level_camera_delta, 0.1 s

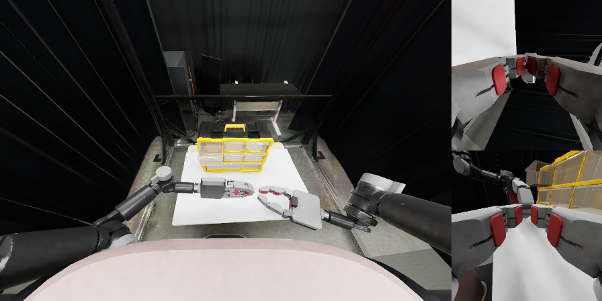R 172 616 257, -93 4 36, 36 0 93, 24. L 141 616 271, 99 14 2, 14 -99 0, 10. Base. Camera 752, 0 75 66, 100 0 0

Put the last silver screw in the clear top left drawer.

R500486500500500500501 L500486500500500500499 B500500500
